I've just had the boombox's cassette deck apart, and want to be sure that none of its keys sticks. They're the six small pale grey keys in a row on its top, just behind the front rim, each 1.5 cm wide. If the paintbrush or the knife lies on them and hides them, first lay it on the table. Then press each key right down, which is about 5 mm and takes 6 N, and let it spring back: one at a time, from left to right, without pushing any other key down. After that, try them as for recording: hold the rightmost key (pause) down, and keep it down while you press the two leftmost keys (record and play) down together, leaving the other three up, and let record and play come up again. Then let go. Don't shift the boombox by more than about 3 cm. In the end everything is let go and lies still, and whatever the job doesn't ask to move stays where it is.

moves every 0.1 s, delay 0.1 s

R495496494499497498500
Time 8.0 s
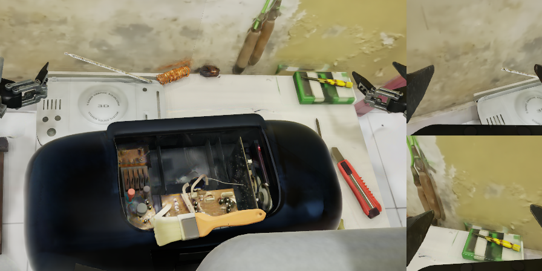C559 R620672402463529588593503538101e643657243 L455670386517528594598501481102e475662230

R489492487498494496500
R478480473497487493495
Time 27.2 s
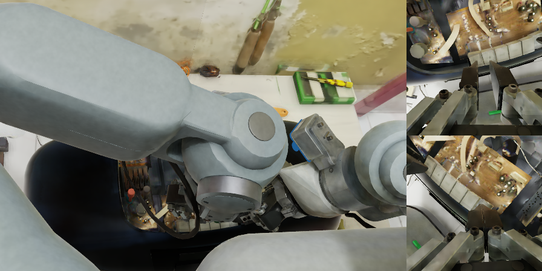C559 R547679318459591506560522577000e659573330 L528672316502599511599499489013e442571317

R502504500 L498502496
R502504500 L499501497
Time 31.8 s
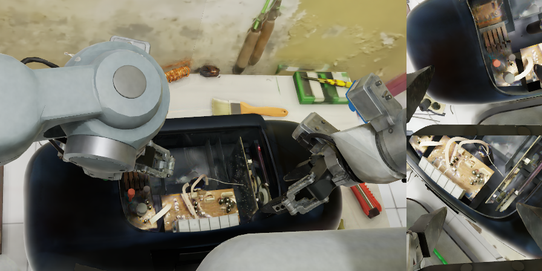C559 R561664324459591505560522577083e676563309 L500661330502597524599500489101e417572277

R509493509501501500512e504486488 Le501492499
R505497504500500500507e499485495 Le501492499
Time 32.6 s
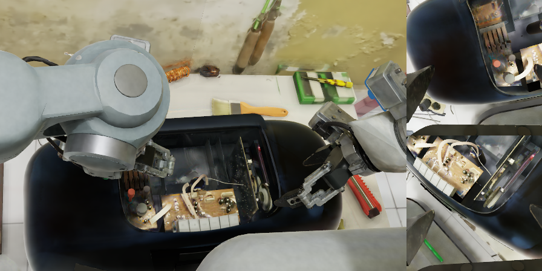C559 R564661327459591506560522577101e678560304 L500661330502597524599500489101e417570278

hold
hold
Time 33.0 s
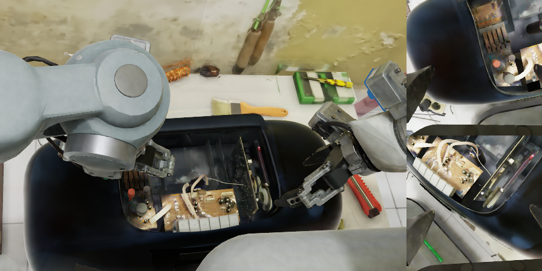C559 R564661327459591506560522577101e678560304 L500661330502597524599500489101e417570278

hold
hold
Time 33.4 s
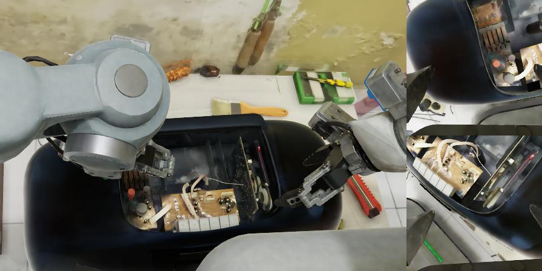C559 R564661327459591506560522577101e678560304 L500661330502597524599500489101e417570278

hold
hold
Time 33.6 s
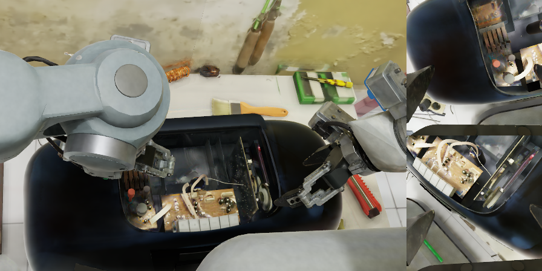C559 R564661327459591506560522577101e678560304 L500661330502597524599500489101e417570278

hold
hold
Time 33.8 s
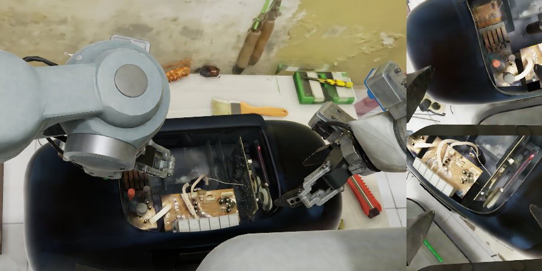C559 R564661327459591506560522577101e678560304 L500661330502597524599500489101e417570278

done
